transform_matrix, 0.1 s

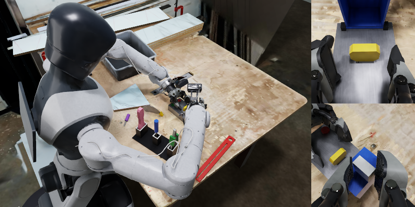R 558 -105 155, 57 67 -48, 79 -61 9, 27. L 545 -34 70, 17 -93 -33, -98 -17 -1, 61. Camera -51 -719 1037, 35 59 -73, 86 -51 0
right matrix: 0.227 0.786 0.575 0.558 0.428 -0.611 0.666 -0.105 0.875 0.095 -0.475 0.155; gripper: 0.027
left matrix: 0.052 -0.985 0.166 0.545 -0.328 -0.173 -0.928 -0.034 0.943 -0.006 -0.332 0.070; gripper: 0.061

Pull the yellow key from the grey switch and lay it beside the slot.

right gripper: 0.020
left matrix: 0.060 -0.985 0.164 0.544 -0.330 -0.175 -0.928 -0.036 0.942 0.001 -0.335 0.068; gripper: 0.021
